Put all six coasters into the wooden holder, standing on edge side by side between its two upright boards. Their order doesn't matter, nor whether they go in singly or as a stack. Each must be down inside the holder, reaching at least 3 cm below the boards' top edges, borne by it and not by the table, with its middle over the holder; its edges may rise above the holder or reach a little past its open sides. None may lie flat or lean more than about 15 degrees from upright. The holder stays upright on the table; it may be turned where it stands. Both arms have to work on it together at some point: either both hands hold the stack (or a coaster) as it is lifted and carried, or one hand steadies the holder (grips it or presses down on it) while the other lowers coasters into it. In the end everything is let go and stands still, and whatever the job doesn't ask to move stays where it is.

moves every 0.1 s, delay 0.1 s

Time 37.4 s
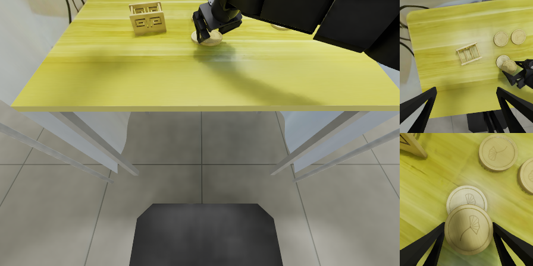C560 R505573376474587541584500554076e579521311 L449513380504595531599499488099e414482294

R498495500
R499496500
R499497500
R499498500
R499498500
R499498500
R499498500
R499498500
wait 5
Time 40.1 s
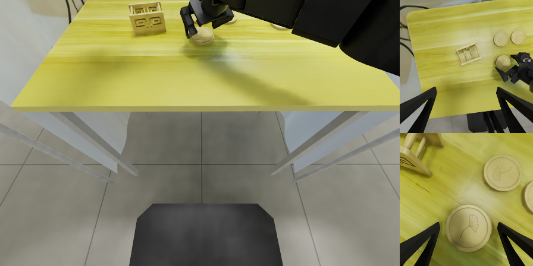C560 R499574383472586542583500555096e570521312 L449513380504595531599499488099e414482294

R504507501
R502505500
R501505499
R500506499
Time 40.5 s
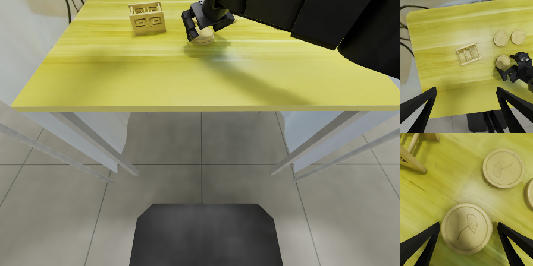C560 R499576383473587542584500555096e570522312 L449513380504595531599499488099e414482294

R501506500
R501505500
R501503500
R500502499
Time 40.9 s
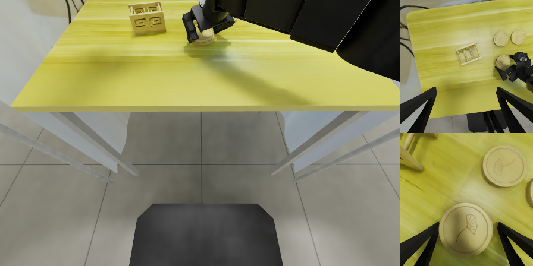C560 R499577383473587542584500554096e570523312 L449513380504595531599499488099e414482294

R500502500500500500467
R499502499500500500467
R500502499500500500480
R500502499500500500488
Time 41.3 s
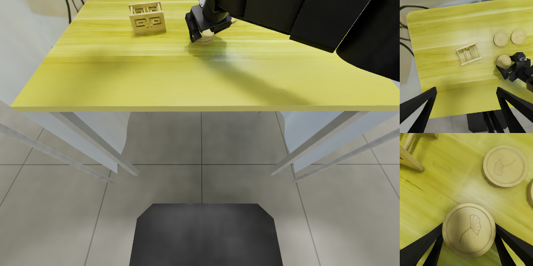C560 R499577383473586543584499554076e570523312 L449513380504595531599499488099e414482294

R500502499499500500488
R500502499499499500488
R501484500
R502467500
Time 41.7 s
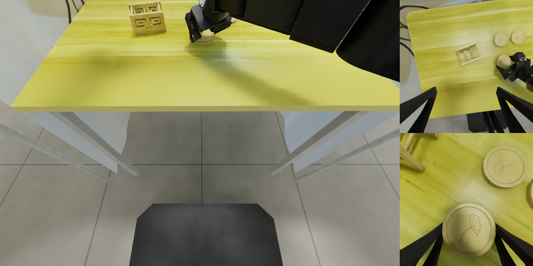C560 R499577383473587542584499555076e571522312 L449513380504595531599499488099e414482294

R511452495
R518441491503499502490e531479493
R523451490504499502490e535486492
R518468493504500502490
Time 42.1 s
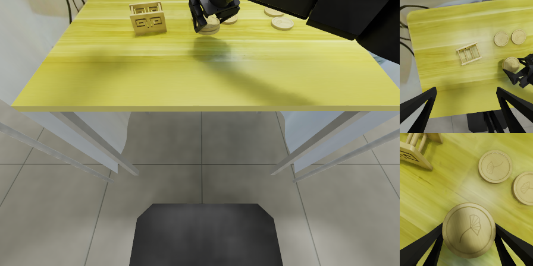C560 R506564379474588541584500554076e577518311 L449513380504595531599499488099e414482294

R509478491
R506478493502498502490
R507477496503499502490
R509478499503500501490
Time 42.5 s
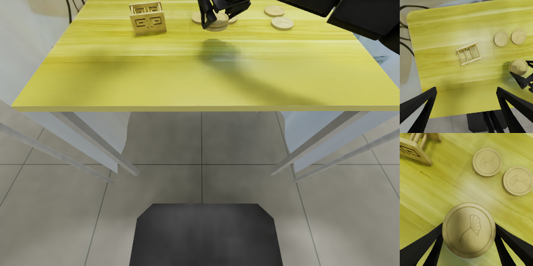C560 R509562376474588540584499555076e583517309 L449513380504595531599499488099e414482294

R506479498
R505479498502499502490
R506479498502500502490
R507480499502500502490
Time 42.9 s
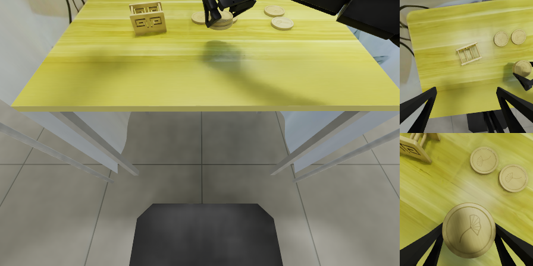C560 R512561374475588540584499554076e586516308 L449513380504595531599499488099e414482294

R503481500503499502490
R501482501503500502490
R500483501
R500483502
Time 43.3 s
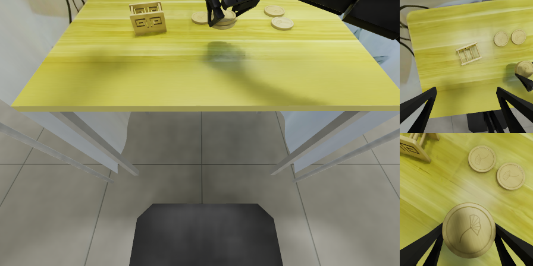C560 R513560374474588540584499555076e587516308 L449513380504595531599499488099e414482294

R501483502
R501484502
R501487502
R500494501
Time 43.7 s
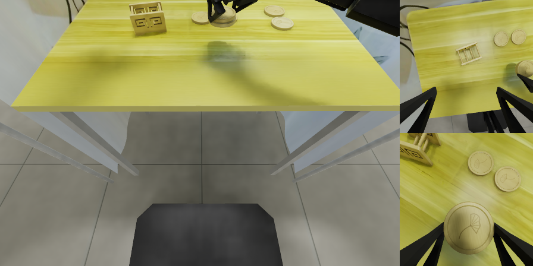C560 R513556375473586543584499554063e588515308 L449513380504595531599499488099e414482294

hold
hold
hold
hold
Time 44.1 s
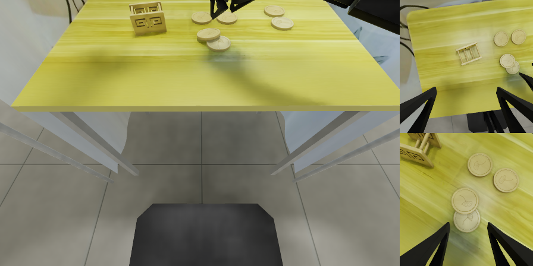C560 R513556375473586542584499555062e588515308 L449513380504595531599499488099e414482294

R500500500
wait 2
R494509505497499498535
R489518510495498496535
R485527518493499495521
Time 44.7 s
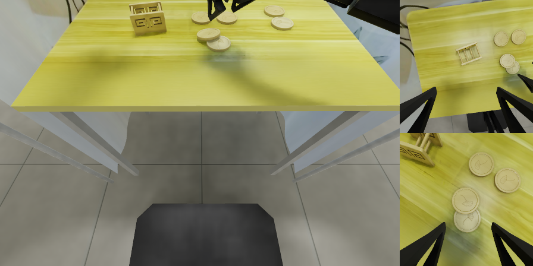C560 R512558376473588540583500556093e585515309 L449513380504595531599499488099e414482294

R483532517492499494500
R492525514494501495500
R496524512494501495500
R494525510494500496500
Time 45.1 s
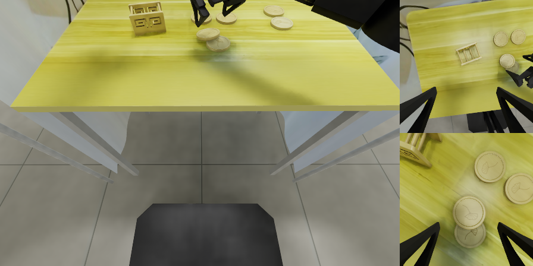C560 R506565382478592532581499559096e572515312 L449513380504595531599499488099e414482294

R494525511495501496500
R493524507495500496500
R498519504496501497500
R502518501497502498500
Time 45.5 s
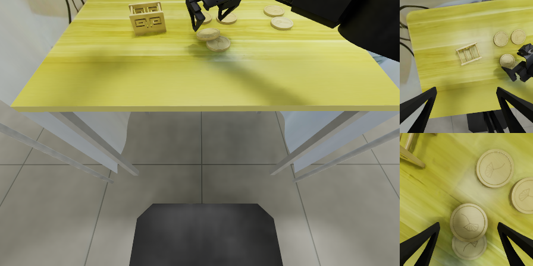C560 R503569385480594528580499560096e566516313 L449513380504595531599499488099e414482294

R503518498
R502520497
R502517497
R503516498
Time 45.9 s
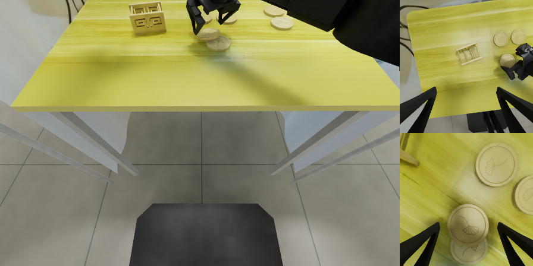C560 R504572384481594527581499559096e565517313 L449513380504595531599499488099e414482294

R503516498
R503517497
R502516497
R502513498
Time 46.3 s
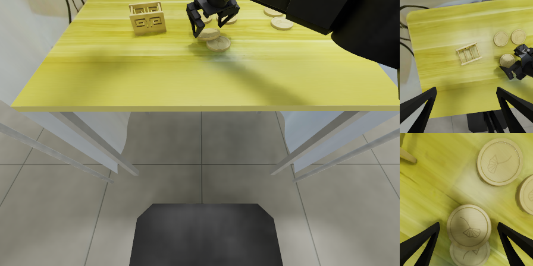C560 R504573384480594527580500559096e565518313 L449513380504595531599499488099e414482294

R502512498
R502512498
R502512498
R502512498
R502508499
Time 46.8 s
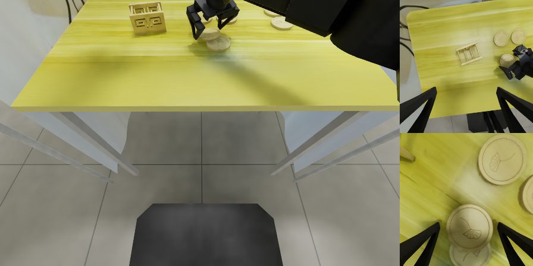C560 R504576384481595526580500560096e565519313 L449513380504595531599499488099e414482294

R502504500500500499467
R501501500500500500467
R500501500500500500480
R500500500500500500488e499495500
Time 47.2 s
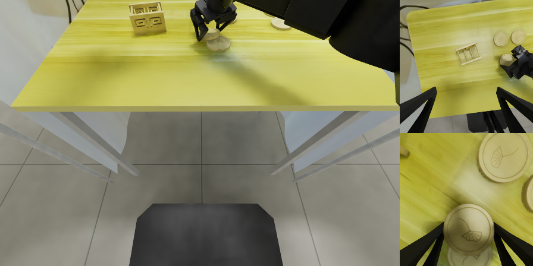C560 R504576384481595526580499559076e565519313 L449513380504595531599499488099e414482294

R500500500500500500488e499495500
R501500499500500499488
hold
hold
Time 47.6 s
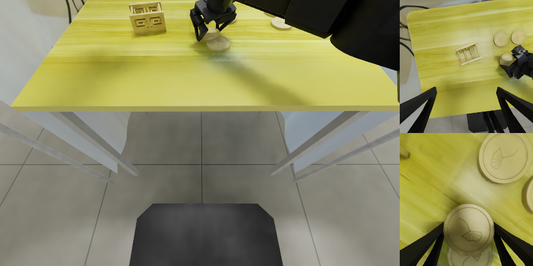C560 R504576384481595527580499560076e565518313 L449513380504595531599499488099e414482294

hold
hold
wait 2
R501488499503500503490
R502476499507500506490
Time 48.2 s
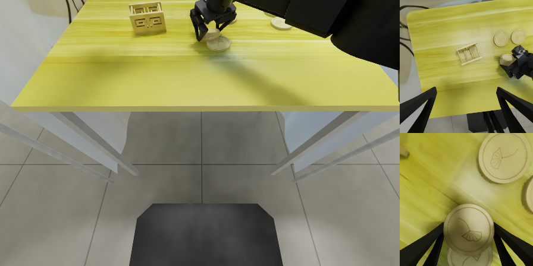C560 R505576384481594529581499559076e569518313 L449513380504595531599499488099e414482294

R508479490509499507490
R510483482509499507490
R510489476507497506490
R506495476505496506490
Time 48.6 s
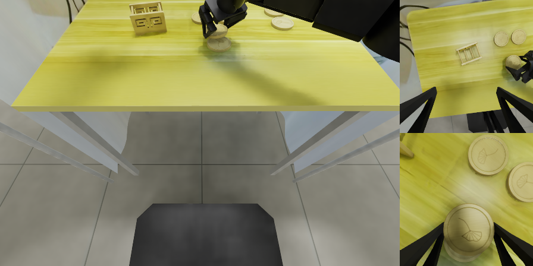C560 R511572379475589538582498557076e580519310 L449513380504595531599499488099e414482294

R503499481504497504490
R500501488502498503490
R497501493501498502490e507511497
R497504497
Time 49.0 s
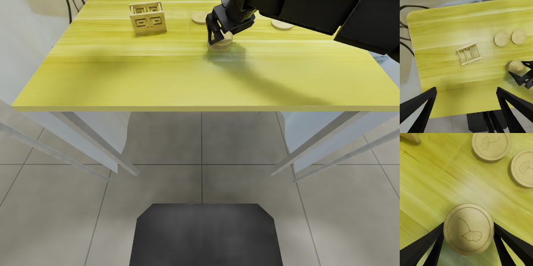C560 R513574374472587540581498559076e587521308 L449513380504595531599499488099e414482294

R497505498
R498502499
R499503499500500501522
R499502499500500501522
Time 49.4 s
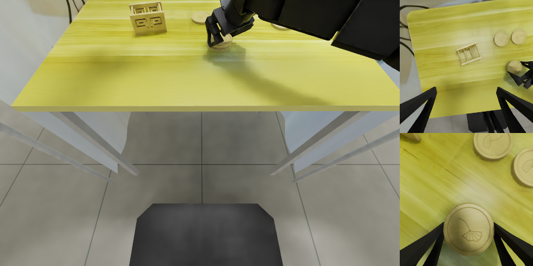C560 R513575374472587540581499559080e588523308 L449513380504595531599499488099e414482294

R499502499500500501516
hold
R498496500
R499497500
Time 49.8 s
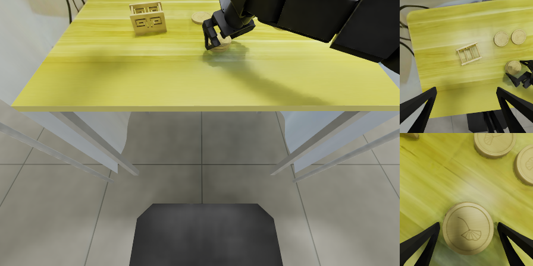C560 R513576374472587540580499559095e588524308 L449513380504595531599499488099e414482294

R499498500
R499501501
R499505501
R499505501
